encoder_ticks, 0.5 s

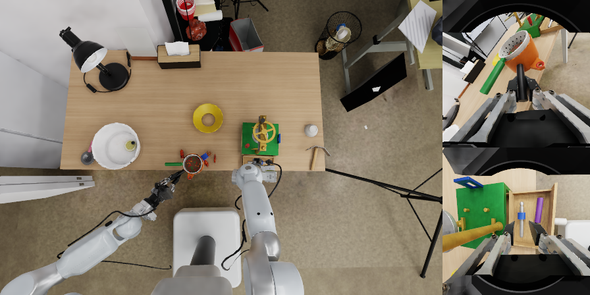R joints 77 87 -146 99 -100 21 27, 523 -298 78, 22 -30 -93, -97 3 -25, 32. L joints -16 -16 74 -126 -44 14 -10, 481 89 109, 69 -57 -44, -72 -48 -50, 17. Camera 474 -110 1127, 13 0 -99, -2 -100 0
2921,3043,381,3171,914,2292,2356,32,1868,1868,2893,613,1543,2204,1939,17

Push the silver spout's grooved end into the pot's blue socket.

2878,3035,379,3153,921,2297,2332,32,1868,1868,2892,611,1543,2209,1935,0
